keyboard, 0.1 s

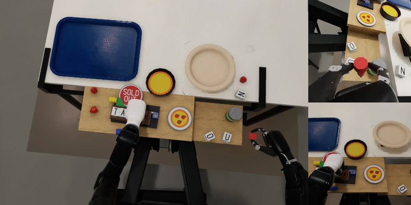R 394 1114 108, -69 68 24, 8 -27 96, 26, tips 0 102 182, 1 142 180, -8 100 123, -30 101 120, -51 110 120. L -49 1196 214, 27 96 1, 11 -4 99, 13, tips 12 111 183, 11 142 183, 14 106 127, 37 110 123, 59 116 121. Camera 1233, 0 98 22, 100 0 0

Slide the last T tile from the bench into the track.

R> x16 L> a3
